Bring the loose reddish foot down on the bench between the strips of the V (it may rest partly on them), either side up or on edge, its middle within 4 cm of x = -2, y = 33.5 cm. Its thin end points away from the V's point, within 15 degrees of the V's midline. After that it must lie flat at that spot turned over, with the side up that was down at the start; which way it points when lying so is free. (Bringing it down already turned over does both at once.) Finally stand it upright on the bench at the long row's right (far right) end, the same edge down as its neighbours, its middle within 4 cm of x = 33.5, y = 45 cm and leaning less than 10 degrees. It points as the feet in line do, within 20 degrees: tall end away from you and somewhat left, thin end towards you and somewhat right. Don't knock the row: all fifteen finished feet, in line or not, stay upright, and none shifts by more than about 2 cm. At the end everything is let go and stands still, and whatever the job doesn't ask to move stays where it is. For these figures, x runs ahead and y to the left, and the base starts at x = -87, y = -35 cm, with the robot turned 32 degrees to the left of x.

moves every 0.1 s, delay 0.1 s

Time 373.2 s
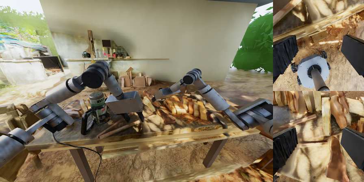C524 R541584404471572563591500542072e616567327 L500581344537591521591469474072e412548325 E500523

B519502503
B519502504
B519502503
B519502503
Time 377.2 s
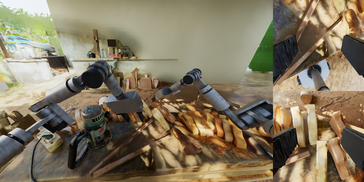C524 R540584400470572563591500542072e614568324 L499582340537591521592469474072e411549320 E500523

B515502503
B510502502
B505502501
hold
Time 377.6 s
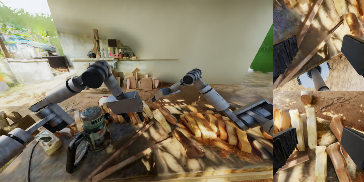C524 R539589398471572563591500542072e613573320 L498586338537591521591469473072e409553319 E499525

hold
E452566
E452566
E480527
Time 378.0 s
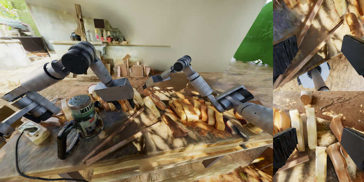C532 R525587399465572560587500550072e606571329 L489584336535591524593469482072e403551309 E493533

hold
hold
R504506494497500500500e503501500
R515522476489503499500e512503499
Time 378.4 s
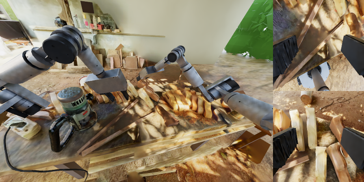C537 R515581400461573556583501555072e602564336 L483577336533591526594469488072e399545304 E490537

R532540454480506496500e522504497
R547550436475508493500e531506495
R560552424473510489500e536506493
R569546419473510485500e536503491
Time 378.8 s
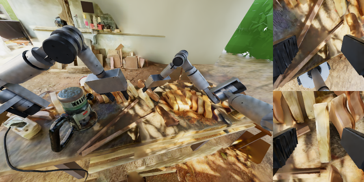C537 R535600374475592530590510542072e612566335 L483577336533591526594469488072e399545304 E490537

R569535425477509484500e533501491
R559523440483507485500e526500492
R538512464490504490500e515500495
R514504487496501497500e506500498
